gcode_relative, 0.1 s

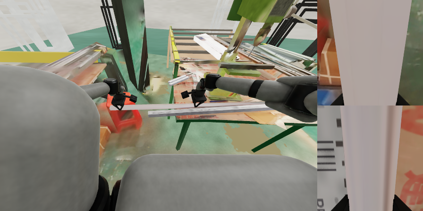R 548 -187 42, 0 -1 -100, 100 5 0, 28. L 525 321 34, 0 15 -99, -100 -5 -1, 28. Base. Camera 64 62 533, 69 0 -72, 0 -100 0

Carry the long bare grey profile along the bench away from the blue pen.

T1 G91 G1 X0.0 Y0.0 Z0.0 A0.0 B0.0 C0.0 S0.5
T2 G91 G1 X-0.7 Y-0.1 Z0.3 A0.0 B-0.1 C-0.1 S0.0
